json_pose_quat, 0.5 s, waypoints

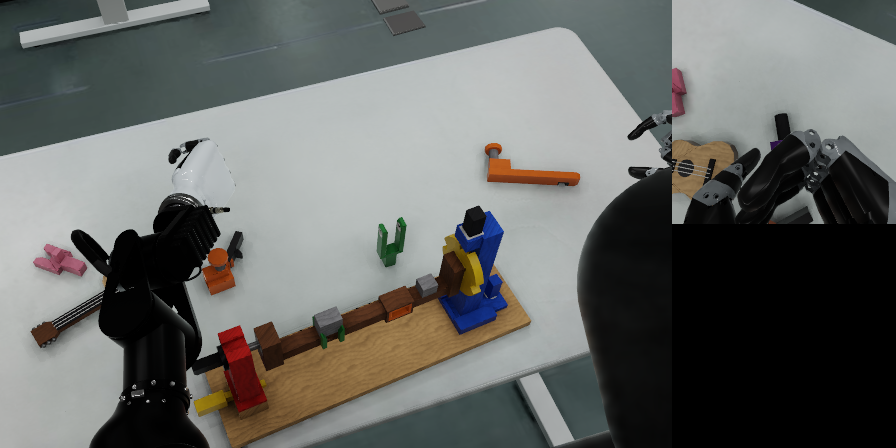R 442 -318 204, 43 90 -7, 89 -41 20, 39, tips -46 119 180, -50 180 197, -52 124 145, -72 130 134, -91 136 124. L 625 216 73, 40 30 -87, 55 -84 -3, 46, tips 51 105 186, 54 186 196, 55 125 144, 76 130 135, 96 133 126. Camera -14 172 858, 56 -15 -82, -26 -97 0
{"right": {"position": [0.442, -0.318, 0.204], "rotation": [0.304, -0.576, -0.452, -0.610], "gripper": 0.039, "thumb": [-0.046, 0.119, 0.180], "index": [-0.050, 0.180, 0.197], "middle": [-0.052, 0.124, 0.145], "ring": [-0.072, 0.130, 0.134], "little": [-0.091, 0.136, 0.124]}, "left": {"position": [0.625, 0.216, 0.073], "rotation": [0.089, -0.927, -0.271, -0.242], "gripper": 0.046, "thumb": [0.051, 0.105, 0.186], "index": [0.054, 0.186, 0.196], "middle": [0.055, 0.125, 0.144], "ring": [0.076, 0.130, 0.135], "little": [0.096, 0.133, 0.126]}}

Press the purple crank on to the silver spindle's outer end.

{"right": {"gripper": 0.043, "thumb": [-0.046, 0.120, 0.180], "index": [-0.051, 0.179, 0.197]}, "left": {"position": [0.630, 0.218, 0.056], "rotation": [0.089, -0.928, -0.270, -0.241], "gripper": 0.052, "index": [0.054, 0.185, 0.196]}}
